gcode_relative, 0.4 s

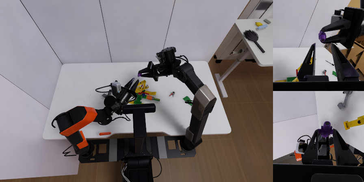R 315 -31 289, 24 83 -50, -14 -48 -87, 27. L 281 2 277, 79 -58 20, -60 -66 46, 30. Camera -144 24 921, 49 -3 -87, -5 -100 1

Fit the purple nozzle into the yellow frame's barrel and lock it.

T1 G91 G1 X0.6 Y0.1 Z1.0 A0.0 B0.0 C0.0 S0.0
T2 G91 G1 X0.0 Y0.0 Z0.0 A0.0 B0.0 C0.0 S30.1
